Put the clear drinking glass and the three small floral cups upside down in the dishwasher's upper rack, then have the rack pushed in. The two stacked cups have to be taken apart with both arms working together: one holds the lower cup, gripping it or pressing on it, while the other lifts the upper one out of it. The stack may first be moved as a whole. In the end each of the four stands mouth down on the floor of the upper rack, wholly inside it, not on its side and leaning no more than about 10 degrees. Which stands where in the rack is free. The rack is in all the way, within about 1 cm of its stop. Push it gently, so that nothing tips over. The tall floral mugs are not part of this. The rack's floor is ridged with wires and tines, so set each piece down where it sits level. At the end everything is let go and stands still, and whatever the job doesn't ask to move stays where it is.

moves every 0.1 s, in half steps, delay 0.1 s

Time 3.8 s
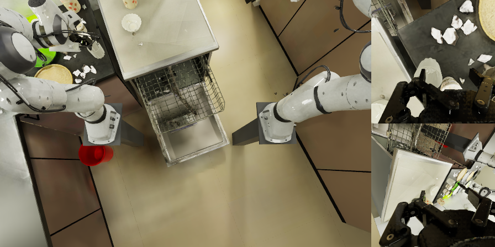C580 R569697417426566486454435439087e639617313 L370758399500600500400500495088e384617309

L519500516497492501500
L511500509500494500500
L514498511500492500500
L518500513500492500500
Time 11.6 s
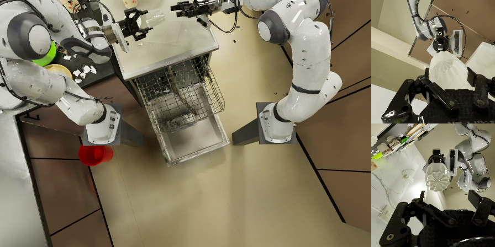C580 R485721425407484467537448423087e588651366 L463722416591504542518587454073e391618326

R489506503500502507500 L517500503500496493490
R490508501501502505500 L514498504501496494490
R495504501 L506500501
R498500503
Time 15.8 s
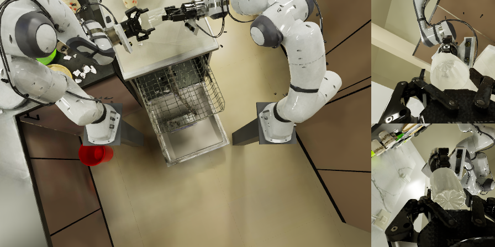C580 R471723421408480466539449423064e584656367 L465723416590501544521586454088e391618327

R536508498500498493490 L440498472
R539518481499494483490 L444496474501502503500
R530526457499492474490 L445502484501506510500
R518530446499492469490 L441506493501508514500
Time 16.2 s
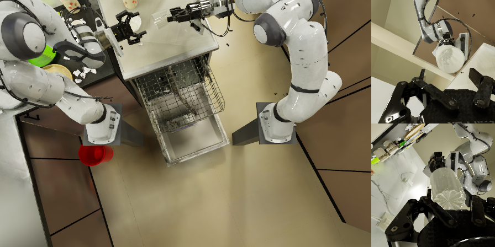C580 R478727418408489463536445425064e586652364 L452723412590503543518587455088e385618322

R513534438499492467490 L440506507500512519500
R518534441498492468490 L443508513500514523500
R522534443499492469490 L443508518501514526500
R522536443499492469490 L442510515501512526500
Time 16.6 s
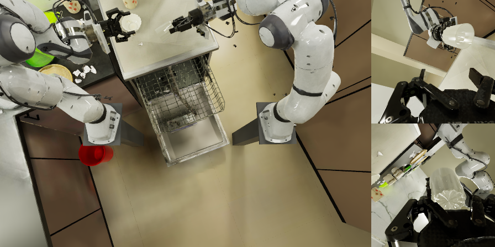C580 R483735404411513457525435428064e587643356 L438725414592520534497589455088e380617318

R518534441500492468490 L443510513499512525500
R517532443499490467490 L445508514499512525500
R519534444499492469490 L444508516501514526500
R518538446499492469490 L442510515501514526500
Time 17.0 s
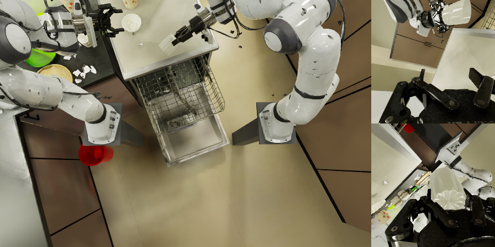C580 R486743392419533451514430430064e587638350 L426726418589537526476587457088e379617316

R516542445501492470490 L442510515499512525500
R510538448504492470490 L442512515499512525500
R506542450506492471490 L442514515501514526500
R504544449507492472490 L441512517499514525500
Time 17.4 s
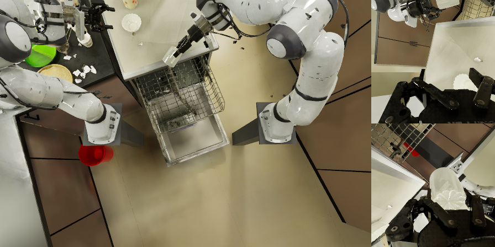C580 R488752380431551448503430428064e585636344 L414728421582554519456581461088e379617317

R498546452508492475490 L442512515498512527500
R497548454510492476490 L442512515498512527500
R490548457510494478490 L441512517501512526500
R488552461512494479490 L441514517501514526500
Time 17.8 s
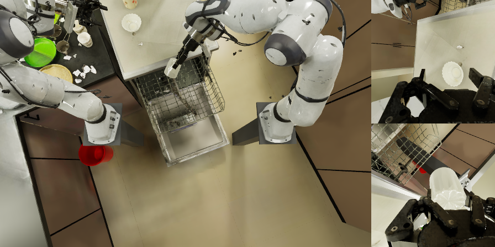C580 R487761372443563448496435424064e582637340 L404730424573567513440572466088e380618319

R482554464514492480490 L441512517499512525500
R479554469516492481490 L442510515499512525500
R472554472516494484490 L442512515501512526500
R472554472517494487490 L441512517500512528500
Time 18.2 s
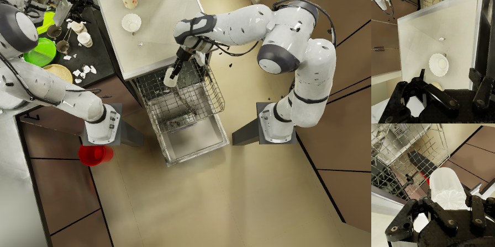C580 R483774363456577454492446416064e574641336 L390732428559581507423558473088e382618324

R469552474519492488490 L441512517498512527500
R468552479521492489490 L441510517498514527500
R465554481519494491490 L441512517501512526500
R462554482520494493490 L441512517501512526500
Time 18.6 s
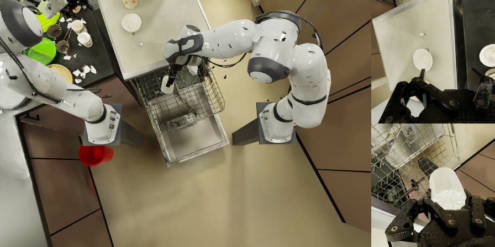C580 R476785358464586463494459409064e566648331 L378734431542591503411542481088e384619328

R460552486520494493490 L440512516501512526500
R460550486520494493490 L439510517499512525500
R460552486520492493490 L440512518501512526500
R459554487522494494490 L441514517500514528500
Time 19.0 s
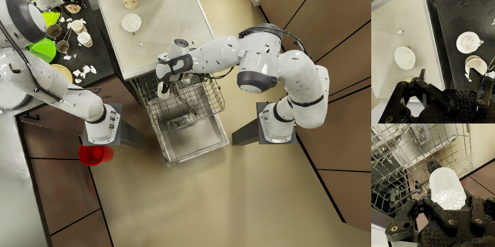C580 R469795354469591473497471404064e559656326 L366736434527596501404527489088e385620332

R459552487522494494490 L444520516501512526500
R458550485522494494490 L444524516499510525500
R461552487520494493490 L448534513499510521500
R465556489517494494490 L455540513500510519500
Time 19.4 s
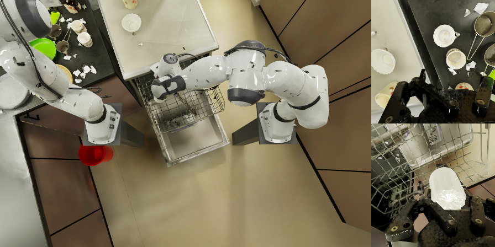C580 R461806350474596486501486401064e552667319 L355741437510600500401510497088e387621337

R470560492515494495490 L465550512500508516500
R471560494514496496490 L473556507499506513500
R481534500508498498490 L488534505500502507500
R487530499505498499490 L494530503
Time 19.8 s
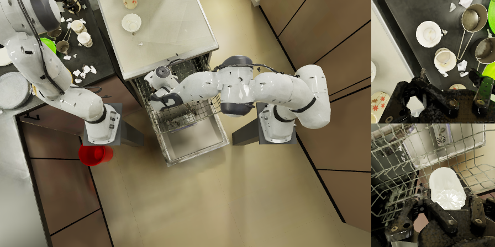C580 R456819348478597494504495400064e548680314 L350751439500600500400500501088e390624344

R490530501504498500490 L496530500
R489542498 L493540500499502502500
R491528499 L495526504
R491514499 L501516505
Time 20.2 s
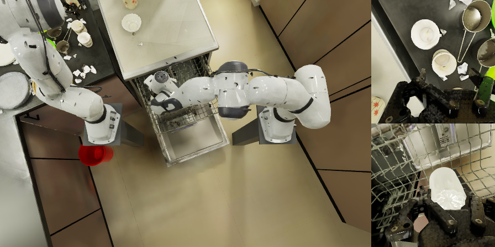C580 R455825348478598496504497400064e547686313 L349757439500600500400500502088e390626348

R495512501502500501490 L499516502
R497522501 L497522501
R496520500 L499520502
R494512499 L499514502
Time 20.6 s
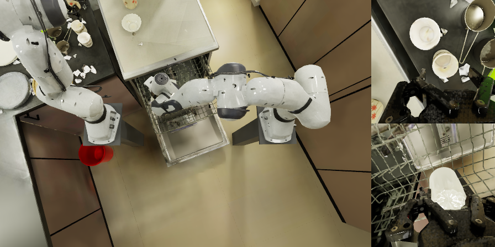C580 R455829348478598497504498400064e546690313 L349760439500600500400500501088e391627350

R495510501 L497514501
R497514501 L497516501
R496514502 L499516502
R496508500 L499508502
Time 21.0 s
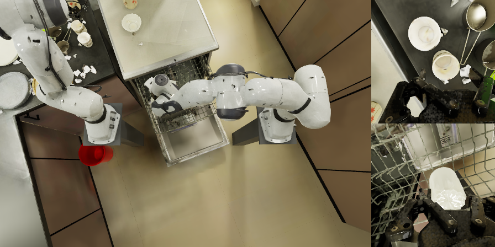C580 R455831348478598497504498400064e546692313 L349762439500600500400500501088e391628352

R496502500
R496498500
R496498502
hold
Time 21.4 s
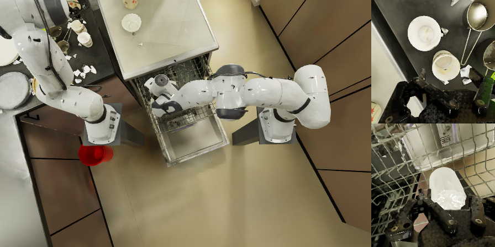C580 R455831348478598497504498400064e546693314 L349762439500600500400500502088e391628352

hold
hold
hold
hold
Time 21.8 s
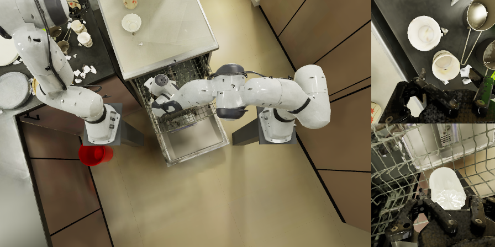C580 R454831348478597497504498400064e546695314 L349763439500600500400500502088e392629353

hold
R489522498501498498490 L499512502
R479544497 L497522505502502501500
R475560499 L496530507
R478554501 L500526504
R486528501 L501514503
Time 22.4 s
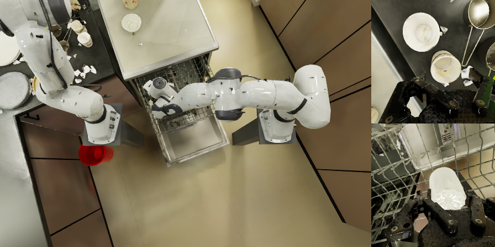C580 R450842347478598497505498400064e546705315 L349768440499600500400499503088e392631356

R493522500 L501510503
R499524502 L502512501
R499530502 L500514500
R497524501 L499510502
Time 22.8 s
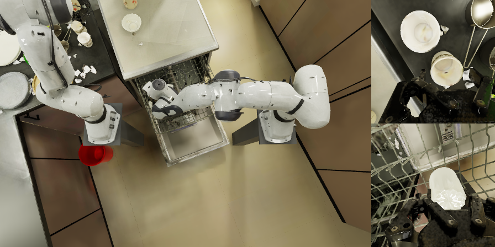C580 R450847347479598497505498400064e547711316 L349770440499600500400499503088e392632357

R497514498 L501506503
R498508499
R500510500 L502508501
R502512501 L500512500
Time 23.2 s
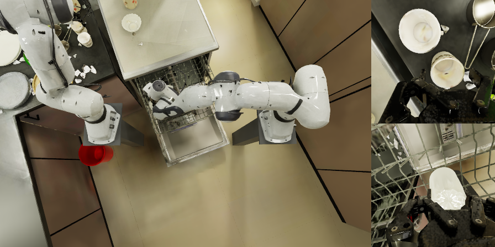C580 R450849347478598497505498400064e548715317 L349771440500600500400500503088e392633358

R500516500 L500516500
R500516500 L502514501
R498508499 L502506501
R502504501
